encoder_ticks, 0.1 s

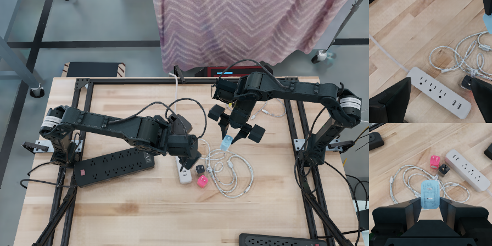R joints -19 95 79 -68 -29 105, 24 -131 168, -42 24 -87, 53 85 -3, 28. L joints -10 108 102 -65 -28 -50, 3 29 214, 40 -38 -83, -71 -70 -2, 59. Camera -327 31 1037, 43 -1 -90, -1 -100 1
1829,3130,2949,1271,1722,3244,28,1929,3275,3212,1308,1731,1484,59

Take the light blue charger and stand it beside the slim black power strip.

1895,3045,2847,1231,1716,3125,0,1927,3273,3216,1299,1731,1478,60
